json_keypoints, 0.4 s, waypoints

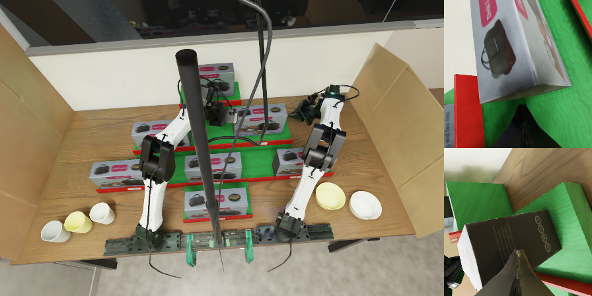R 488 -363 171, 48 59 -64, -33 -56 -76, 0. L 489 -77 185, 36 -66 -66, -77 19 -61, 0. Camera -188 -26 972, 54 -1 -84, -6 -100 -3
{"right": {"points": [429.7, -433.7, 247.9, 491.2, -356.9, 178.4, 484.6, -368.1, 163.2]}, "left": {"points": [445.9, 1.9, 263.8, 481.6, -75.5, 178.7, 497.0, -79.2, 190.9]}}

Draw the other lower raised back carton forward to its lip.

{"right": {"points": [424.9, -424.9, 211.5, 486.1, -346.7, 143.3, 479.9, -357.8, 127.9]}, "left": {"points": [439.1, -0.7, 200.9, 473.2, -77.5, 114.7, 488.9, -81.2, 126.5]}}
